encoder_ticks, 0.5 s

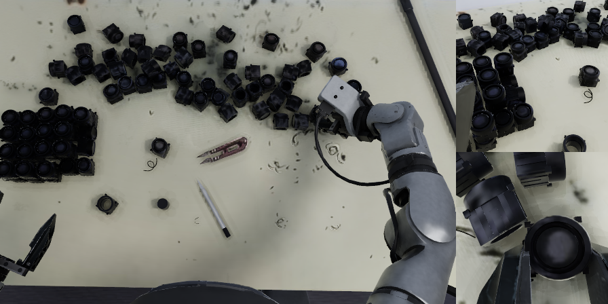R joints -59 -42 57 56 37 7 51, 372 -175 15, 33 52 -79, 83 -56 -2, 27. L joints 16 20 77 -41 -21 47 -79, 165 285 187, 91 -33 -26, -34 -94 1, 80. Camera 117 -1 731, 24 0 -97, 2 -100 0
1376,1570,2691,2689,2469,2131,2630,27,2233,2271,2921,1582,1803,2588,1148,80

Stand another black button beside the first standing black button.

1365,1376,2669,2374,2541,2315,2606,20,2233,2271,2921,1582,1803,2588,1148,80
